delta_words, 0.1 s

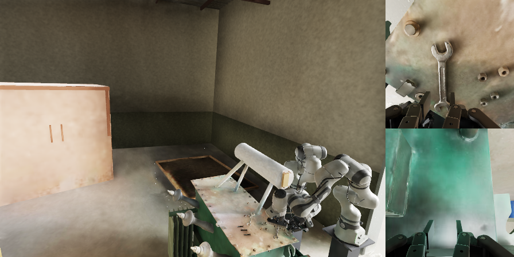R 713 1158 1350, -86 35 -38, 41 0 -91, 35. L 599 1042 1251, 15 94 31, -89 -1 47, 32. Camera 1097, 0 26 97, 100 0 0

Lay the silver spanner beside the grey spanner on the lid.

R right 0 open 1 L down 4 near 1 tipaway 0 close 1
